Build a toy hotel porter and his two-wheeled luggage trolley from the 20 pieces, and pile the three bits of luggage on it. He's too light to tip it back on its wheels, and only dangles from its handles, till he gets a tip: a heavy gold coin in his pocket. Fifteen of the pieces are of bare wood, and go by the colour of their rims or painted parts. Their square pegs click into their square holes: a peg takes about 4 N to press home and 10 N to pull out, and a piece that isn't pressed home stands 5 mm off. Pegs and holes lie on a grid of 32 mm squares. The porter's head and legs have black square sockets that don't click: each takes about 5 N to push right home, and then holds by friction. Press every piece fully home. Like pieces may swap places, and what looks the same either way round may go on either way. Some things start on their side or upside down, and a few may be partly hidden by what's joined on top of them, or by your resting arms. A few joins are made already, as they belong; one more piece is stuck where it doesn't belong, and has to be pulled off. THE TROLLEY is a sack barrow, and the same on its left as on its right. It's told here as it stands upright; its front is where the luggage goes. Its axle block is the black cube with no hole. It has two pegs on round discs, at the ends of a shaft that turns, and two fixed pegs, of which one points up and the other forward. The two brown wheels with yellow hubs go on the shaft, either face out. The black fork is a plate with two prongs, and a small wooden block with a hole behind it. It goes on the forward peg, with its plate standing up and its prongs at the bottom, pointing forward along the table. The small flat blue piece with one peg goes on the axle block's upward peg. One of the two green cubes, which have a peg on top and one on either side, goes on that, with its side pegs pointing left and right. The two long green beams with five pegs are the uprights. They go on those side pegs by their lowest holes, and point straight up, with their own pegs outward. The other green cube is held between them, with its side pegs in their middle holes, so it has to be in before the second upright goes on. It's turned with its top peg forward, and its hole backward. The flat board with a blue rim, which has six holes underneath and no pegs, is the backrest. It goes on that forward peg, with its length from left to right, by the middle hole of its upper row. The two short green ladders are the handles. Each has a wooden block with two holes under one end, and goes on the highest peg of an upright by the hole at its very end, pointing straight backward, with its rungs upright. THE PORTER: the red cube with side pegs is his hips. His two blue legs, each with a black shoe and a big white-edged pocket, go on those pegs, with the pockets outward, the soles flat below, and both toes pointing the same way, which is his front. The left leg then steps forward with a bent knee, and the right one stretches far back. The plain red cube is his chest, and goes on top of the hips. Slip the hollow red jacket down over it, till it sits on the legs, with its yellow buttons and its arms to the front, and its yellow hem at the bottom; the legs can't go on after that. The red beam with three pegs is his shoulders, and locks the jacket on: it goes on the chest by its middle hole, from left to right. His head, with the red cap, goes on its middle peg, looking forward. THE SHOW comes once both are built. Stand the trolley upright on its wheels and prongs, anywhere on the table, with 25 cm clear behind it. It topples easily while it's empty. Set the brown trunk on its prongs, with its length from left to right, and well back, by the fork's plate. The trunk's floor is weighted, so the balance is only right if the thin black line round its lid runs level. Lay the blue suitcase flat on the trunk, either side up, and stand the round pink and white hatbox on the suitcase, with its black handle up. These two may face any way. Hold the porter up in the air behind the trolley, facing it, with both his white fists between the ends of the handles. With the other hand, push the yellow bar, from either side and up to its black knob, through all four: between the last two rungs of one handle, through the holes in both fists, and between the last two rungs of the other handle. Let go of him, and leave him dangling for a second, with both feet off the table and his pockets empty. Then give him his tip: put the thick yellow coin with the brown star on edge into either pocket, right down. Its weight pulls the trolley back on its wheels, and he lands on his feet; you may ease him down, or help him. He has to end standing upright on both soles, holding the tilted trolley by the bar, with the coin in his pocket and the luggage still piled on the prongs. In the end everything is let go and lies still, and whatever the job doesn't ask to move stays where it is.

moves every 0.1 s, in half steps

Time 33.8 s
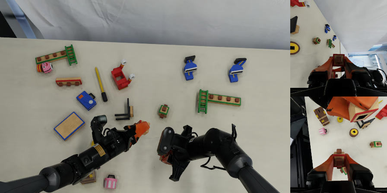C562 R515714310451587510528505596031 L497695330577526558536407493031

R477514489487534483490 L470452542508486492490
R477516491491536482490 L470446542509486489490
R475520491493538482490 L482456529508490494490
R474520491495538484490 L491468517506496496490
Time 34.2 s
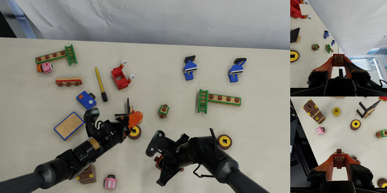C562 R512717305464593509546509588031 L493691336574522564534406492031

R472522494497540486490 L498476506
R470520494501538488490 L500482502
R466520492503538490490 L502482502
R464520492506536494490 L502482502
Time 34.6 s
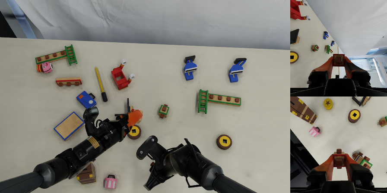C562 R509722301476596513564506576031 L493690336574521564533406492031

R461520490508536496490 L500486500
R459522486508536498490 L500492500
R459528480508534500490
R459532476508532502490
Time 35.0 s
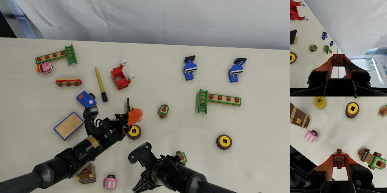C562 R504727298485597519578500563031 L493688336574520564533406491031

R467536476506526502490
R475538477506520502490
R481536481504514502490
R485528485504510504490
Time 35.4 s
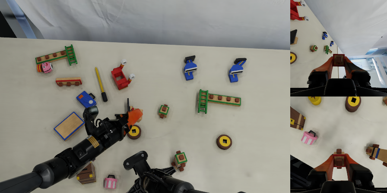C562 R501733294489597523585497553031 L493688336574520564533406491031

R487522491502504504490
R490520495
R490518497
R492518494
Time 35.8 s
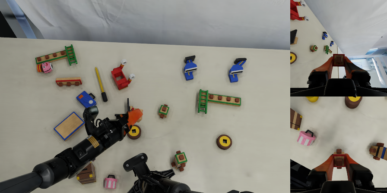C562 R501736294490597523586497551031 L493688336574520564533406491031

R492518494
R492520496
R492514496
R492506496
